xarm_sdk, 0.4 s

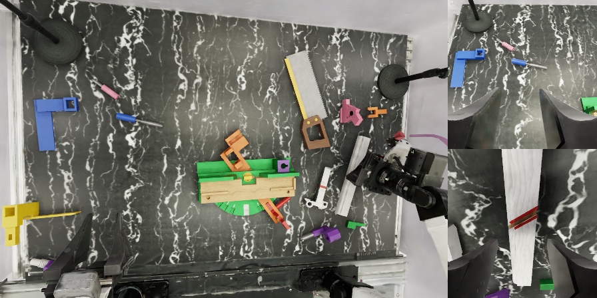R 334 -364 43, 17 -6 -98, -26 -97 2, 57. L 304 303 267, 97 1 -26, 1 -100 0, 43. Camera 458 179 723, -6 -18 -98, 2 -98 18
right.set_servo_cartesian([333.9, -363.7, 42.9, 178.9, -10.4, -14.7])
right.set_gripper_position(535)
left.set_servo_cartesian([303.8, 303.5, 267.2, 179.4, -74.9, 1.2])
left.set_gripper_position(398)

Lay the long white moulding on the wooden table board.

right.set_servo_cartesian([338.2, -364.4, 18.2, 178.8, -9.5, -14.9])
left.set_servo_cartesian([303.7, 303.2, 267.2, 179.4, -74.9, 1.1])
left.set_gripper_position(406)
